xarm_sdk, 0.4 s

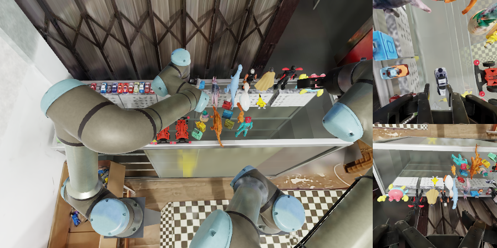R 379 -368 436, 48 0 -88, -1 100 -1, 87. L 565 58 52, 0 0 -100, -98 18 0, 33. Camera -13 55 1033, 40 -2 -92, -2 -100 1
right.set_servo_cartesian([379.4, -367.8, 436.4, -179.5, 28.8, -179.2])
right.set_gripper_position(846)
left.set_servo_cartesian([564.9, 58.2, 51.7, -179.9, -0.1, -100.3])
left.set_gripper_position(316)

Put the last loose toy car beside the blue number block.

left.set_servo_cartesian([553.0, 56.5, 52.0, -180.0, -0.1, -90.0])
left.set_gripper_position(311)
